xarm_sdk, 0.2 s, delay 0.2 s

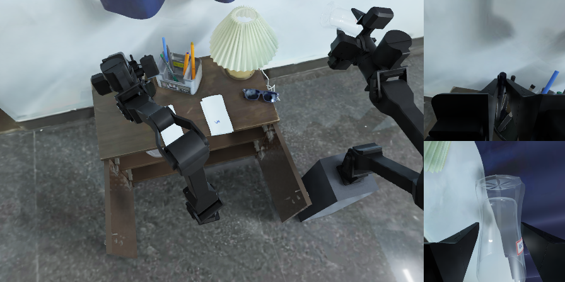R 340 -249 293, 100 -5 -7, 5 -27 96, 55. L 472 367 155, 94 3 -33, 8 -99 12, 10. Camera -165 266 900, 39 -11 -91, -26 -97 1
right.set_servo_cartesian([339.8, -249.3, 292.9, 93.9, -15.2, 85.9])
right.set_gripper_position(548)
left.set_servo_cartesian([471.9, 366.5, 154.7, 159.4, -69.3, 23.9])
left.set_gripper_position(100)

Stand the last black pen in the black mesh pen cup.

right.set_servo_cartesian([339.8, -249.4, 293.0, 93.9, -15.2, 85.9])
right.set_gripper_position(158)
left.set_servo_cartesian([472.4, 366.8, 137.9, 159.8, -69.2, 23.3])
left.set_gripper_position(83)
